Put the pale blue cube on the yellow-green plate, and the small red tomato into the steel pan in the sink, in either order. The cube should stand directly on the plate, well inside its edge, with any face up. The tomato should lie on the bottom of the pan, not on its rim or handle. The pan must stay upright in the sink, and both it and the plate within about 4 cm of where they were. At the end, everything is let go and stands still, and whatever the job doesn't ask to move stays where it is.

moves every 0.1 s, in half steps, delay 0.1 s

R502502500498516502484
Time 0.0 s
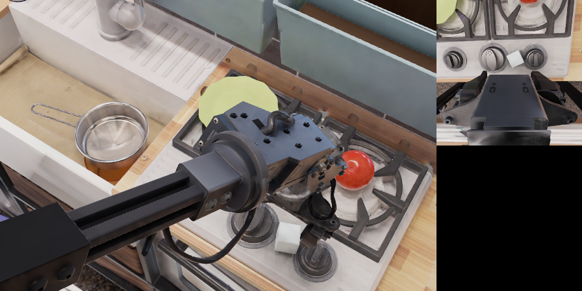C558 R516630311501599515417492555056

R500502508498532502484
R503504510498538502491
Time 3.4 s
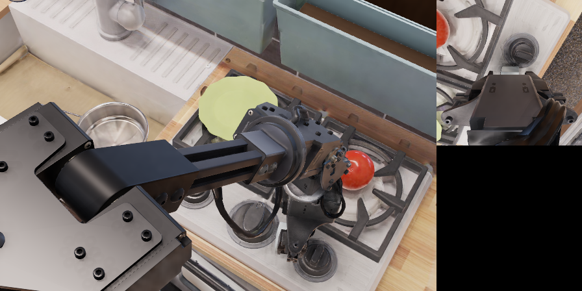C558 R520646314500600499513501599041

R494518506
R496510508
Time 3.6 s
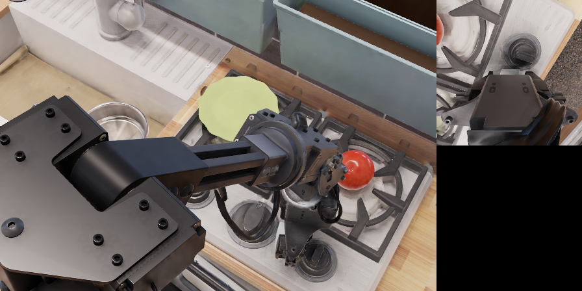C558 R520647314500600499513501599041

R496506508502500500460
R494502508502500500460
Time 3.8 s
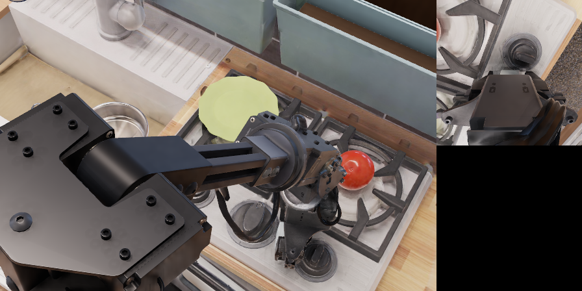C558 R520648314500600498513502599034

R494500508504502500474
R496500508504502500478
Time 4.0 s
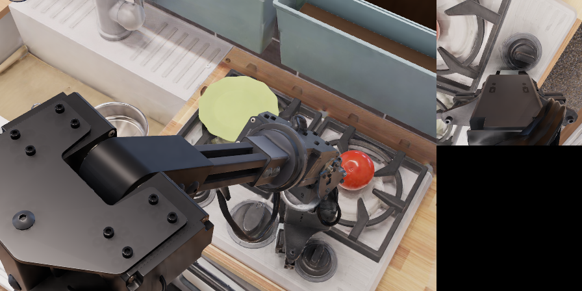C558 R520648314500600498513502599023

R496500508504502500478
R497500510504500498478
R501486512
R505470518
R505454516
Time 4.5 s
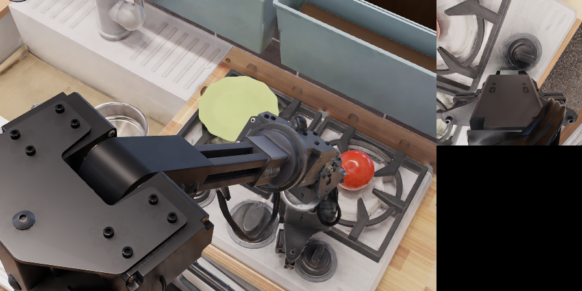C558 R520648314499600497513503599023

R503444516
R501458514506502498490
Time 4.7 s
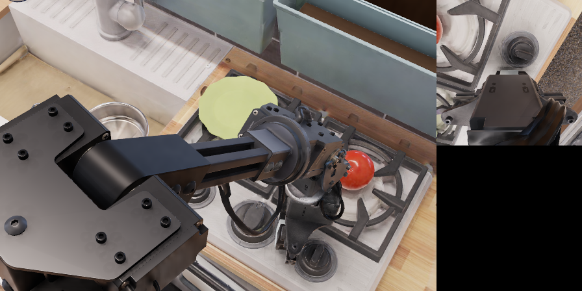C558 R520645314497600496513504599023

R501478514506502496490
R499492512
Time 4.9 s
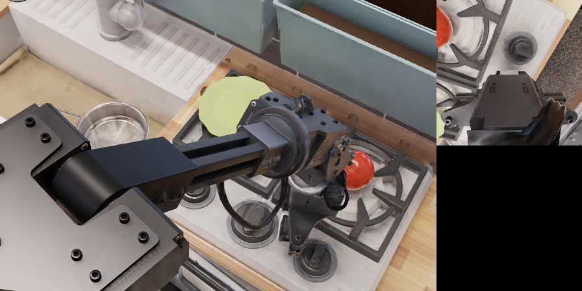C558 R520642314498600497513504599023

R499492510
R499492510
R499492512
R499492510
R501492512
R499492510
R499492510
R499492510
R499492512
R501492512
R501494510
R498494508
R498494508
R498494508
R498494508
R498494508
R498494508
R498496508
R498494508
R498494508
R498496508
R493482524504498500490
R488470541504492500490
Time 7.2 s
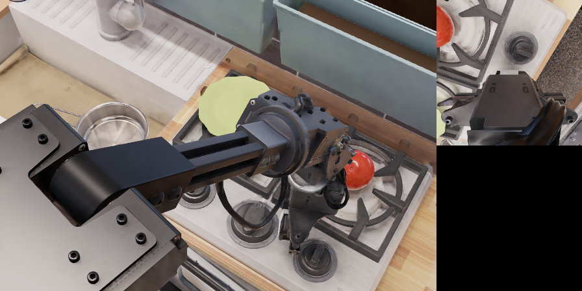C558 R520641315498600497513503599023

R479470561504490498490
R476478573504492498490
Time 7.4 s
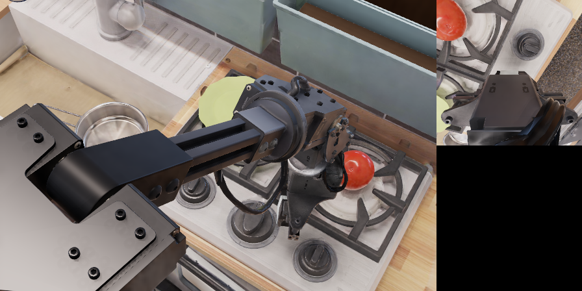C558 R520638319499600497510503599023

R477488559502492500490
R477498557500494500490
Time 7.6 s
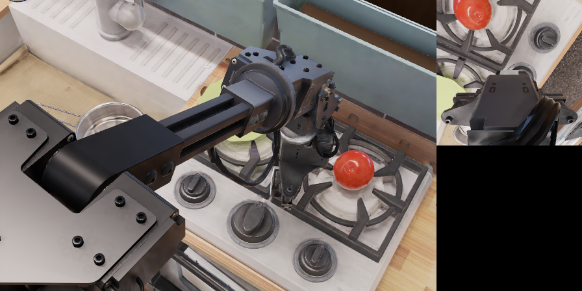C558 R517635327500600499506501600023

R474500566500494500490
R474500568502492500490
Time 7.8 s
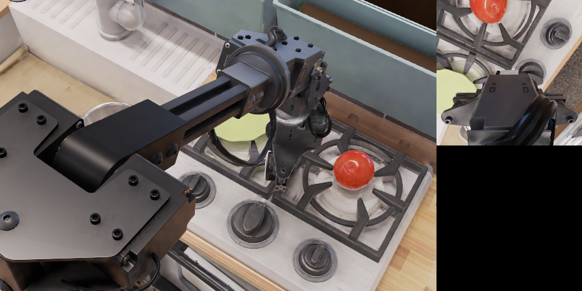C558 R516635331500600499506501600023

R472502568500492502490
R470504572500492502490
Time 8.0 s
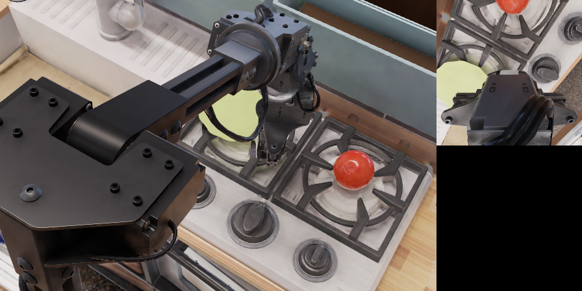C558 R514635337500600499503501600023

R472506568500492500490
R473512558500492500490
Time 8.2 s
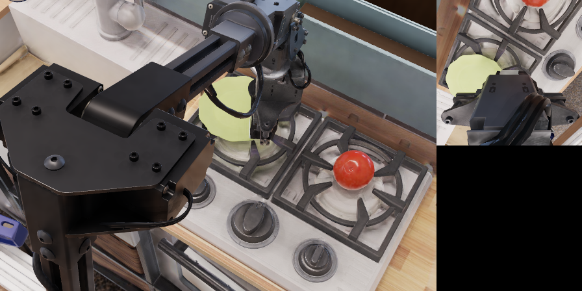C558 R512635343500600499501501600023

R479516549500494500490
R482514543500496500490
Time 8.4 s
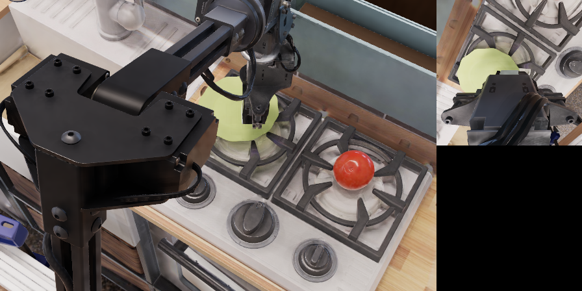C558 R510636348500600499498501600023

R484512533500496502490
R485516523502496502490
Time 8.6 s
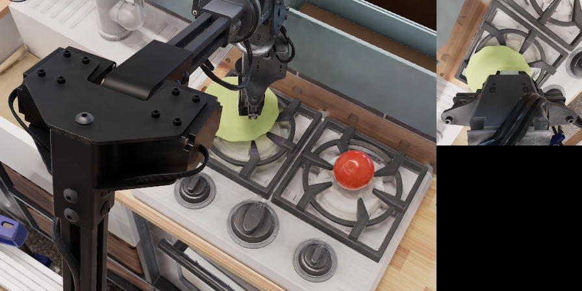C558 R509638352500600499496501600023

R487518517502496500490
R489516517500496500490
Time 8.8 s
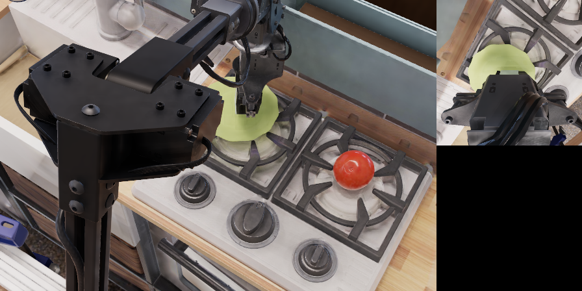C558 R509639353500600498495502600023

R489514517502496502490
R493512514502496500490
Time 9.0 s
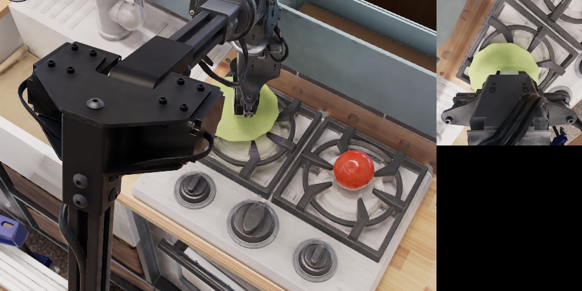C558 R508641354500600497494503600023

R493512512
R493514510
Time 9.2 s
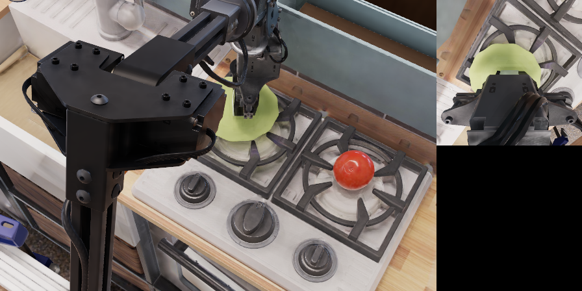C558 R508642354500600497494503600023

R492510508
R492506506502498502523
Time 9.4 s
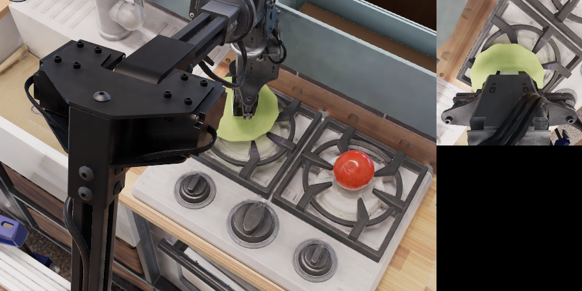C558 R508643355500600498494502600023

R492504506502498500523
R492504506502500500519
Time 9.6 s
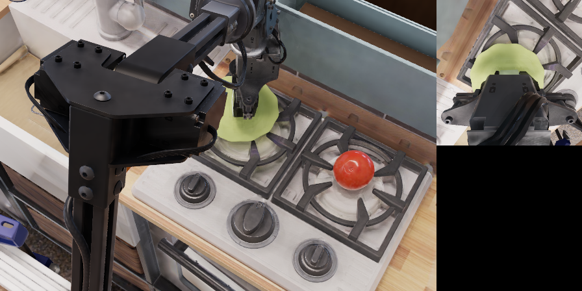C558 R508643355500600498494502600034

R492502506
R494502506
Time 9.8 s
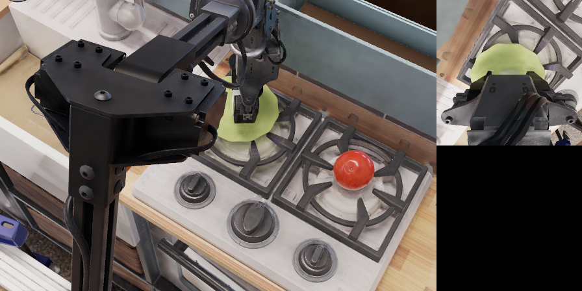C558 R508643355500600498494502600044

R494502504
R494502504
R494504506
R494504506
R494502506
R494502506
R492502504
R494502506
R494502506
R494502506
R494502504
R494502504
R494502506
R494502506
R494502506
R495474510
R497444516
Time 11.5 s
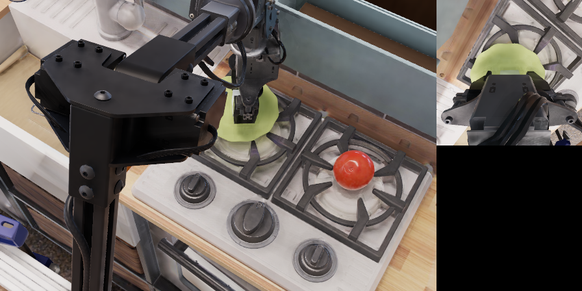C558 R508643355500600498494502600045

R514440501502482500512
R531454482504466500512
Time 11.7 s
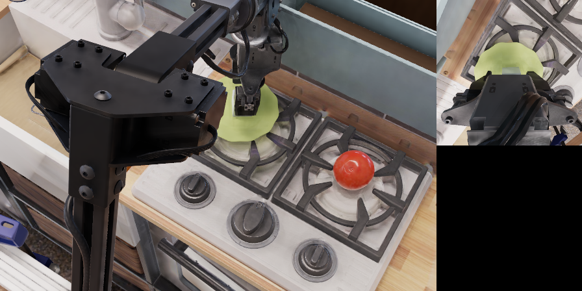C558 R508637356499600496487504599049

R544470467504464500507
R560484456504470500500
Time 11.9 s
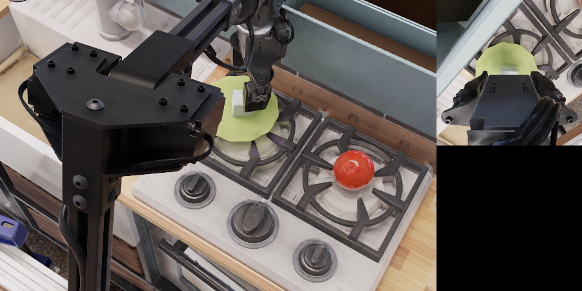C558 R511634354500600498475502597055

R544492465502482502500
R542494466502480502500
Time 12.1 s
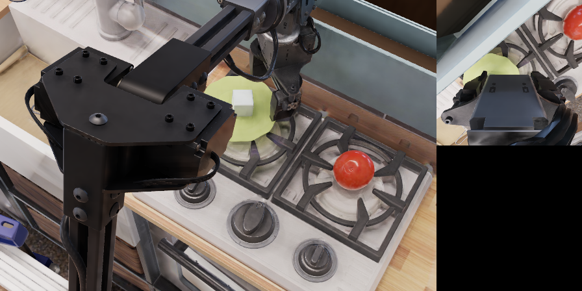C558 R517633350500600498465502594056

R548494461502470500500
R540496468502482500500
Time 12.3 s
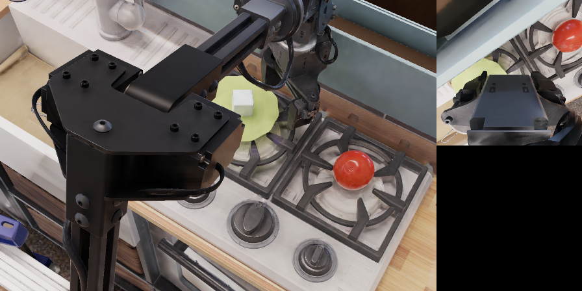C558 R522633345499600497452502588056

R542496468504482500500
R542496468504474500500
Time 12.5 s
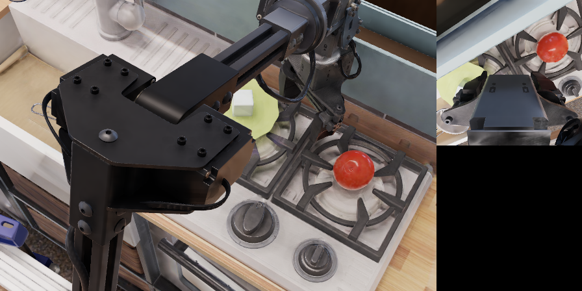C558 R525633342499600497448502585056

R540494470504482500500
R533498476502484500500
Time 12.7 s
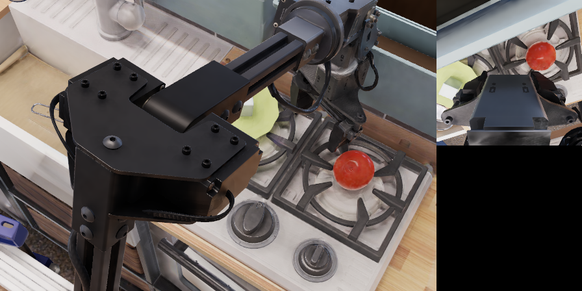C558 R529633339499600497440502580056

R527500480502482500500
R521502485504484500500
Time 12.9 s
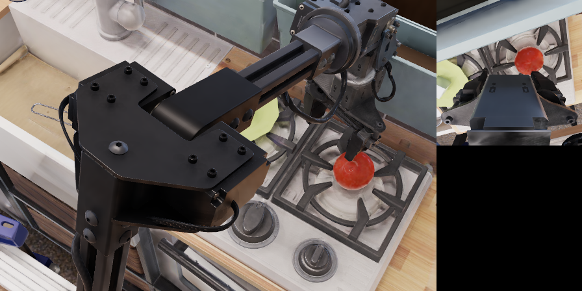C558 R533633336499600497433501574056

R519502487502488500500
R514502491502492500500
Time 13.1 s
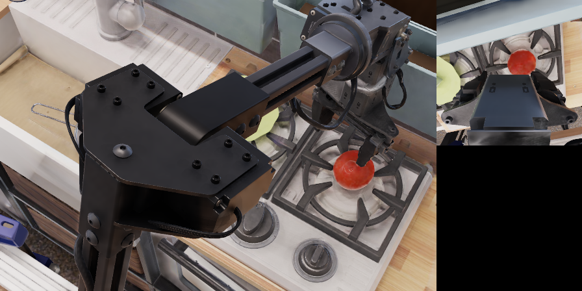C558 R535633335499600498430501571056

R508506494502490502500
R508508498504486500500
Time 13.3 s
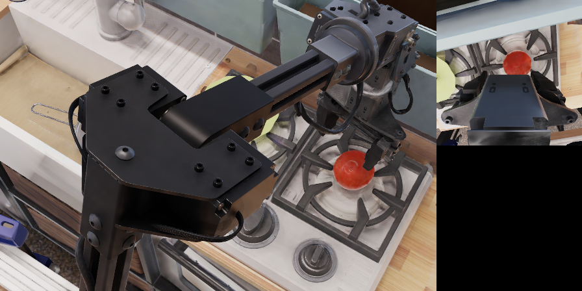C558 R536633333499600498427501568056

R508512496502484500500
R506512496502484500500
